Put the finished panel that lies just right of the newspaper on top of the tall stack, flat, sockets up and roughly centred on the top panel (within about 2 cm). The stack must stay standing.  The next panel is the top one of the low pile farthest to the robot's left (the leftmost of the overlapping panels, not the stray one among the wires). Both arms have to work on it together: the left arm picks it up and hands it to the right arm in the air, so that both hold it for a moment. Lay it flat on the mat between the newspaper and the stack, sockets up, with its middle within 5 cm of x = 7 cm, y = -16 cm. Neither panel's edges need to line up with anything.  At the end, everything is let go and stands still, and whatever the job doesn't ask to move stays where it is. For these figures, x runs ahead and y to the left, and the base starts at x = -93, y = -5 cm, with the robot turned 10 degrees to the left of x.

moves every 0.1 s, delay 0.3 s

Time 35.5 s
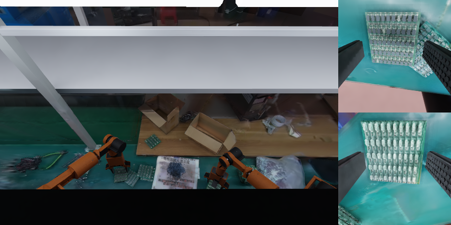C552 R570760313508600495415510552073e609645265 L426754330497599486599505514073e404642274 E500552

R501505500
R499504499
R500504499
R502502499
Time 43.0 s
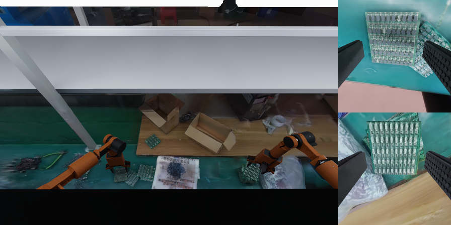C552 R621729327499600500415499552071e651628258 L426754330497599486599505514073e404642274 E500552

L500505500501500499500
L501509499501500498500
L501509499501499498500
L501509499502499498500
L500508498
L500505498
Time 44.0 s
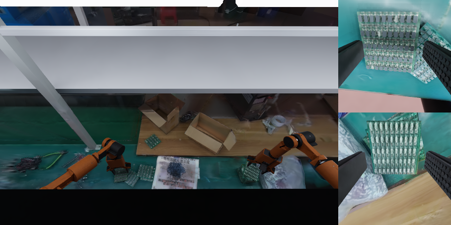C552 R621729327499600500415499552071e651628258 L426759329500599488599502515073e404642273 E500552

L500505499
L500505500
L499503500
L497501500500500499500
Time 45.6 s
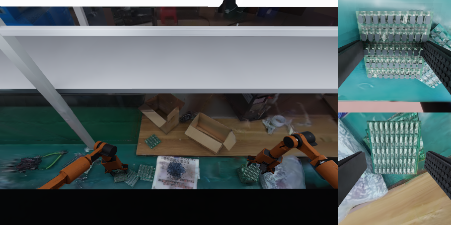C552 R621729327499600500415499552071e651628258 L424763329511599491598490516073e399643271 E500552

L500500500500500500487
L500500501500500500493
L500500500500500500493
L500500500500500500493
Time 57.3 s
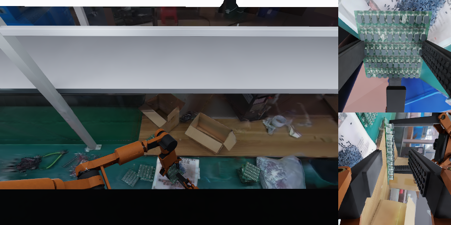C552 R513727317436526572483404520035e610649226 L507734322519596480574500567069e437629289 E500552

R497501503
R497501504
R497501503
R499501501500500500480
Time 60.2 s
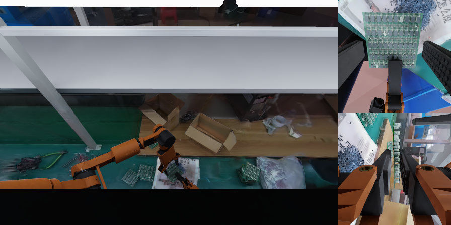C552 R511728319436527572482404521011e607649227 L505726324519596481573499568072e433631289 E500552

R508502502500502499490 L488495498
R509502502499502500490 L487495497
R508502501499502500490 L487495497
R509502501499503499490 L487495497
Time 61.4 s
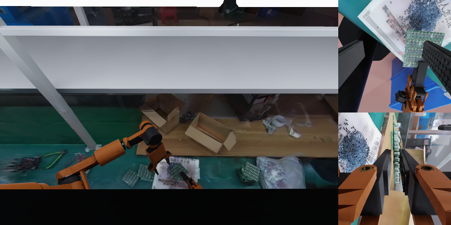C552 R519730320442531576482405525011e609648222 L493718322519596481573499568072e420636286 E500552

R508502501 L494499498
R508502501499502500490 L498500499
R512502502498503500490
R514503502498504499490
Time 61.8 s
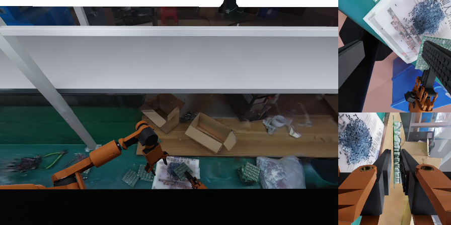C552 R525731321447533578482406528011e610648220 L489717321519596481574499568072e417637285 E500552

R514503503499504499490
R514503502499503499490
R514503502498503499490
R514503503498504500490
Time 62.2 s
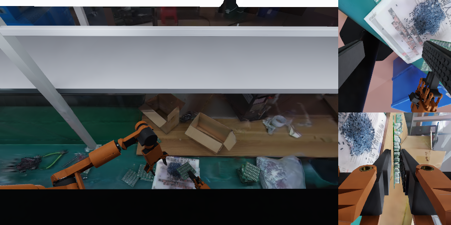C552 R530732322451535579483406531011e610647218 L489717321519596481574499568072e416637285 E500552

R508502502
R508502501499502499490
R512503502499503499490
R513503502499504499490
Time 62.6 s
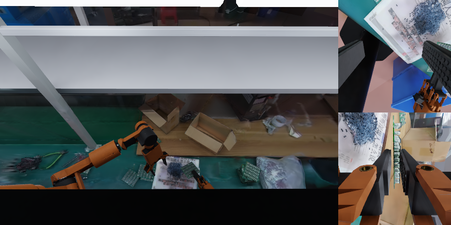C552 R535733324455537581484407534011e611647216 L489717321519596481574499568072e416637285 E500552

R513503502498504499490
R514503502498504500490
R514503502499503500490
R514503502499503499490 Le504501498
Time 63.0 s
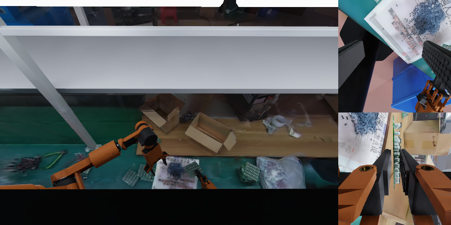C552 R541734324459539582484408536011e611646215 L489717321519596480574499568072e416637285 E500552

R508502502 Le505501498
R508502501499502500490
R512503502498503499490
R514503502498504499490
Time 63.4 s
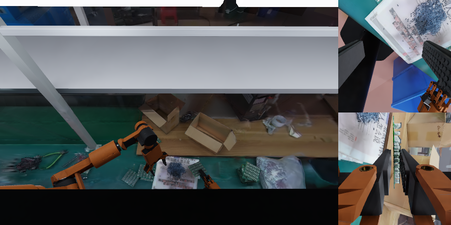C552 R546735325463541583485409538011e611646213 L488717320519596480573500568072e417637284 E500552

R514503502499504500490
R513503502499504499490
R514503503498504499490
R513504502498503500490
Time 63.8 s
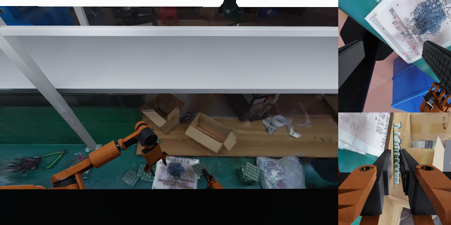C552 R551736326468543584486410541011e611645212 L488717320519596480573500568072e417637284 E500552

R508502502
R508503502499502499490
R512505502499504499490e492500496
R513506502499504500490
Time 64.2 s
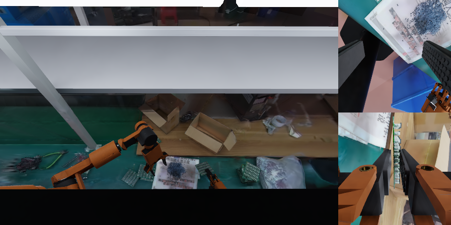C552 R556737327472546585487411544011e610645210 L488717320519596480574500568072e417637284 E500552

R512505502498503499490
R513505502498504499490
R513506502499504499490
R511506502499503500490
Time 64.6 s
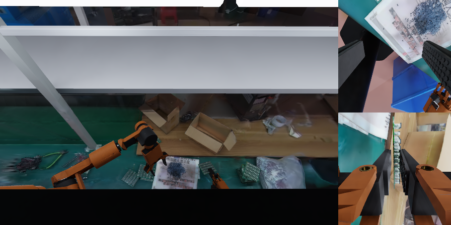C552 R561739328477547585488412546011e609645210 L488717320519596480574500568072e417637284 E500552

R509508502
R507511501499501500490
R507512502
R506512502500501500490
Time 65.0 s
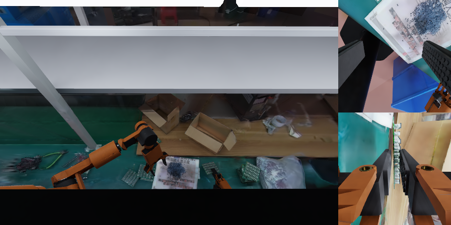C552 R566741329481549585490413548011e608645210 L489717320519596480574500568072e417637284 E500552

R503506502
R500507501
R500513500
R500509501
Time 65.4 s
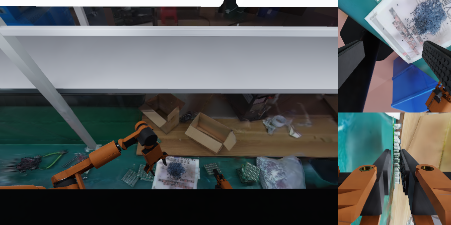C552 R570747329483550585490413549011e608646214 L489717320519596480574500568072e417637284 E500552

R500506501
R500508500
R499507501495500499519
R500506500490500498519
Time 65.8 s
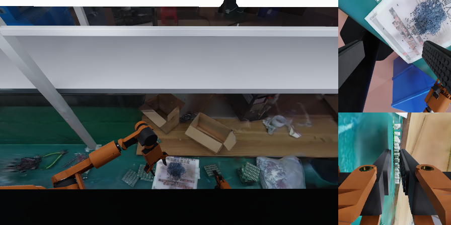C552 R570750329483550585490413549011e606647216 L489717320519596480574500568072e417637284 E500552

R500509500488500498517
R501513501487500497505
R501510500489500498500
R500507500491501499500
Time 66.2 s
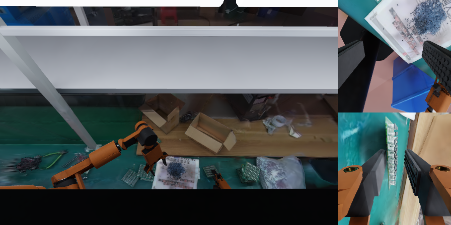C552 R569754329483559579488419558026e606647217 L489717320519596480574500568072e417637284 E500552

R501504495495500499500
R501501490
R503501487
R503500486
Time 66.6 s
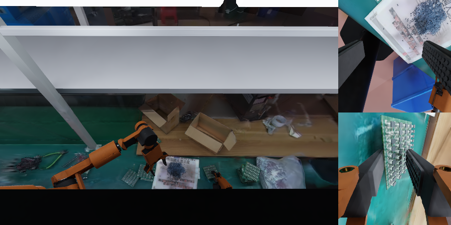C552 R569758329486570570487429569028e605647217 L488717320519596480574500568072e417637284 E500552

R502499490
R502497490
R502494490
R502495489
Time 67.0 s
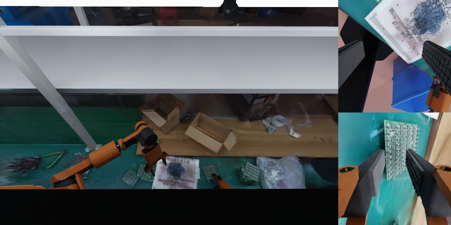C552 R570758324485571569486430570028e606646214 L488717320519596480574500568072e417637284 E500552

R502495490
R502496492
R502495494
R501495495
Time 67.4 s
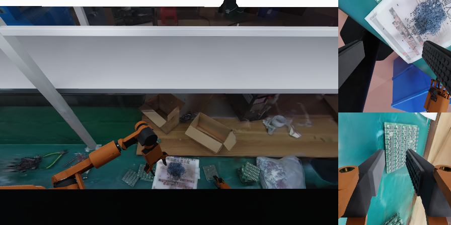C552 R571755320485571569486429569028e607645209 L488717320519596480574500568072e417637284 E500552

R501495496
R501495496
R501496496
R501497496
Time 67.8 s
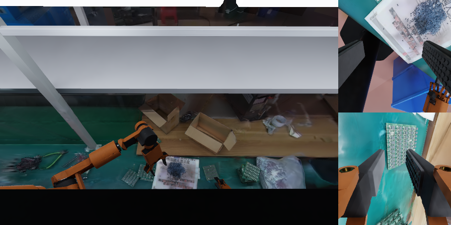C552 R571753318485571569486429569028e608644206 L488717320519596480574500568072e417637284 E500552

R501496497
R500497497
R500497498
R501497498
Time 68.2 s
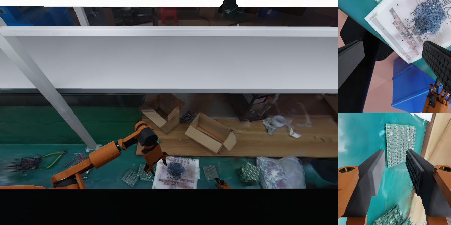C552 R572751316485571569486429569028e608643203 L488717320519596480574500568072e417637284 E500552

R500498498
R500498498
R501497498
R501497497
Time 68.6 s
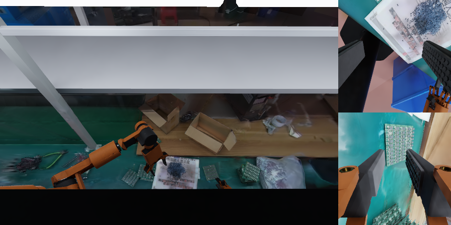C552 R572749315486571569486429569028e608642202 L488717320519596480574500568072e417637284 E500552

R500497497
R500497498
R501498498
R501499498
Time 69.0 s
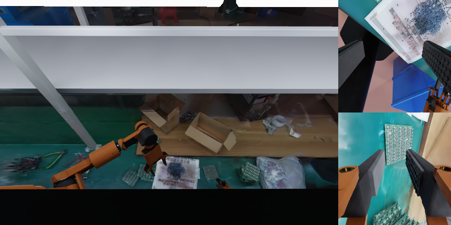C552 R572748314485571569486429569028e608641200 L488717320519596480574500568072e417637284 E500552

hold
hold
hold
hold
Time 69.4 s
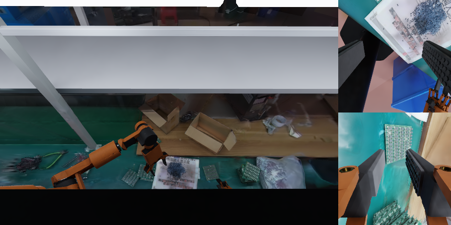C552 R572747314485571569486429569028e609641199 L488717320519596480574500568072e417637284 E500552

hold
hold
hold
hold
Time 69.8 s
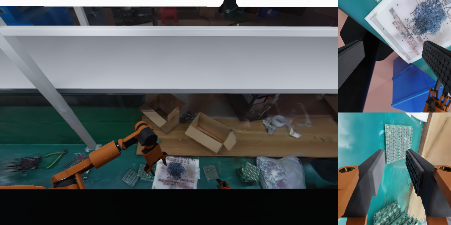C552 R572747314486571569486429569028e609641199 L488717320519596480574500568072e417637284 E500552

hold
hold
hold
hold
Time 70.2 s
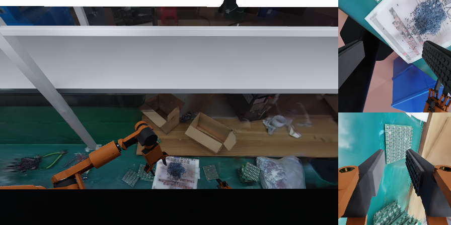C552 R572747314486571569486429569028e609641199 L488717320519596480574500568072e417637284 E500552

hold
hold
hold
hold
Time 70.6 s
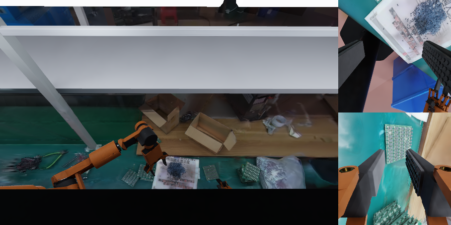C552 R572747314486571569486429569028e609641199 L488717320519596480574500568072e417637284 E500552

done
